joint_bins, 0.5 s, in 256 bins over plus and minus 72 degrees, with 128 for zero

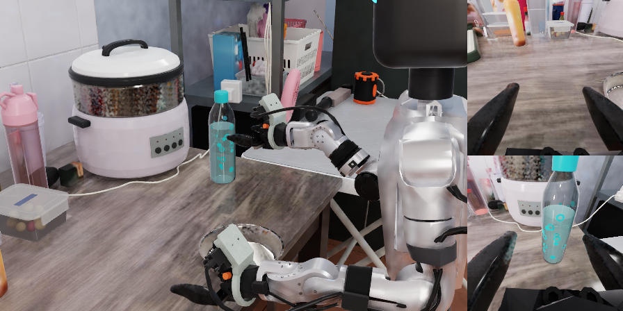R joints -21 -16 -23 -17 11 46 -7, 380 -301 162, 91 -37 -17, -37 -93 -1, 78. L joints 4 9 2 -10 -5 13 -14, 332 157 78, 95 -20 -23, -21 -98 -3, 78. Camera 49 831 597, 28 -88 -39, -95 -30 -1

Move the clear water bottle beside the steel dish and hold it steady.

125 126 127 130 128 130 127 255 128 128 128 128 128 128 128 255
